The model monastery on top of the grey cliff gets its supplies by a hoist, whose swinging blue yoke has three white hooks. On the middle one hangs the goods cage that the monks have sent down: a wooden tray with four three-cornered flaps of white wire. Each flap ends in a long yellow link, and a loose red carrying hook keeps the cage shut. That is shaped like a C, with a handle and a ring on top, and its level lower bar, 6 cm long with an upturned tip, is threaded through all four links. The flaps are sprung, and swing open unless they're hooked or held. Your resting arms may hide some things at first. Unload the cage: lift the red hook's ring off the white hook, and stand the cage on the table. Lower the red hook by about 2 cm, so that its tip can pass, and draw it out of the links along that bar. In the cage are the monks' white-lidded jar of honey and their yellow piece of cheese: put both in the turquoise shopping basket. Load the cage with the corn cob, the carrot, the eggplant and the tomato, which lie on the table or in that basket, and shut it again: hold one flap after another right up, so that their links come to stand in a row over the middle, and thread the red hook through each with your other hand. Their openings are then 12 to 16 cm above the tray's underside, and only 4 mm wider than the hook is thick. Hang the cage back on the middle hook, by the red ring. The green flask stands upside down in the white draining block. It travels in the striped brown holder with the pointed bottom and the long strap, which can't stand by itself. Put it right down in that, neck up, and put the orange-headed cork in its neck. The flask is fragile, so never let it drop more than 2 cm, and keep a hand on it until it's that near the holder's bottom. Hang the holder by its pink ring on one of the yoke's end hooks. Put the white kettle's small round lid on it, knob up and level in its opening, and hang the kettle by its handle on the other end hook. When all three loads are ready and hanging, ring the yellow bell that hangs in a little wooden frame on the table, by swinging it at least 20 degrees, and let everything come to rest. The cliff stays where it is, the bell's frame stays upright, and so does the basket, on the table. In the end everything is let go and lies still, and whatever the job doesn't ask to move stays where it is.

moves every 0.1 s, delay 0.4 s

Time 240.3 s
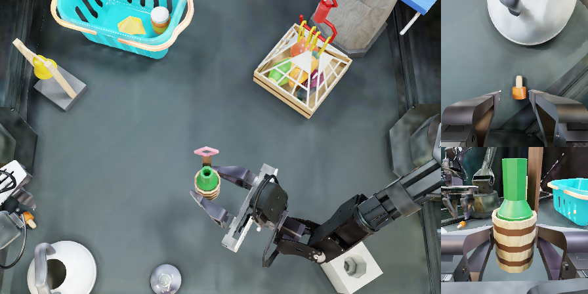C574 R492680288413505548451494413040 L406707278520596482571498570036

R500500503 L496503499
R499499503 L497503498
R499500503 L497503498
R499500502 L497503498
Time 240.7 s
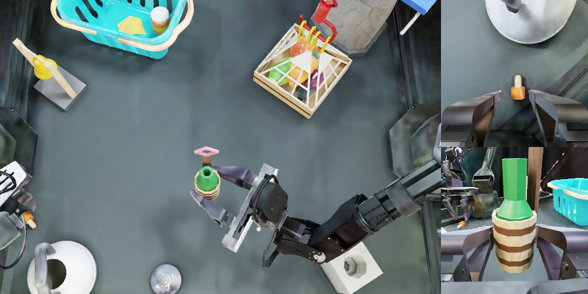C574 R492680288413505548451494413040 L406708278520596482571498570036

R500500502 L496502498
R500500502 L496502498
R499500502 L497503498
R500500502 L496503498
R499500503 L497503498
R499501503 L497502498
R500499502 L497502498
R500500502 L497503498
R500501502 L495510499499500503500
R499500502 L494516499500500503500
R499500502 L493520502501501503500
R500500502 L494517503501501503500
R500500503 L494516503
R500499502 L495515503
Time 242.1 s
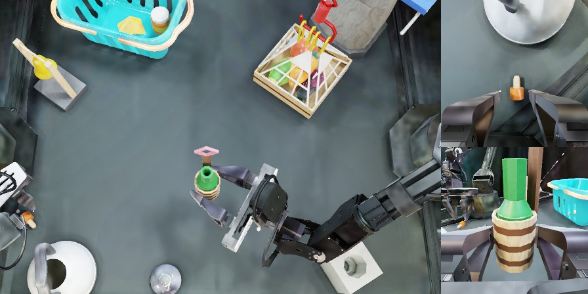C574 R492680288413505548451494413040 L405709277519596481571500570036

R499500502 L495515503
R500500503 L496513503
R500500502 L496509503
R500499502 L496507504
